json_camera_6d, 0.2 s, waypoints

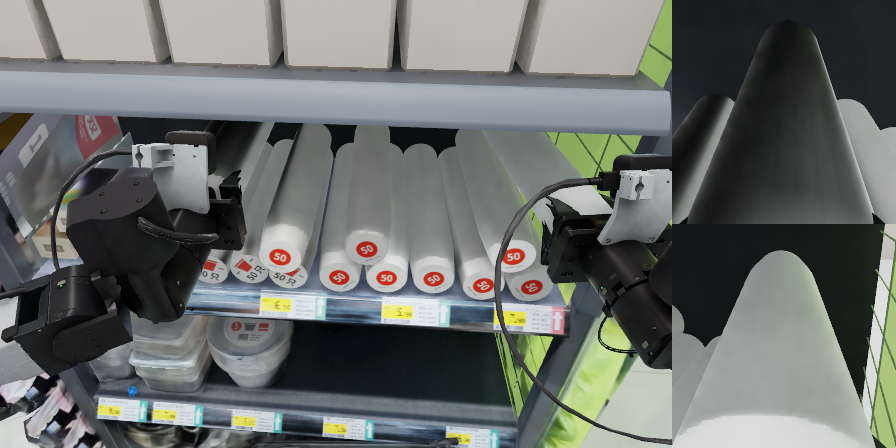R 259 -23 508, -6 -63 77, 100 -5 4, 50. L -145 -54 550, 9 -64 76, 100 5 -7, 49. Camera 469, 0 -79 -61
{"right": {"position": [0.259, -0.023, 0.508], "rotation": [-0.018, -0.773, -0.634, 0.998, -0.052, 0.035], "gripper": 0.050}, "left": {"position": [-0.145, -0.054, 0.550], "rotation": [-0.008, -0.764, -0.645, 0.996, 0.050, -0.072], "gripper": 0.049}}

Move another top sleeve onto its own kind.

{"right": {"position": [0.260, -0.023, 0.508], "rotation": [-0.017, -0.773, -0.634, 0.998, -0.047, 0.031], "gripper": 0.031}, "left": {"position": [-0.149, -0.035, 0.597], "rotation": [0.010, -0.746, -0.666, 0.997, 0.056, -0.048], "gripper": 0.030}}
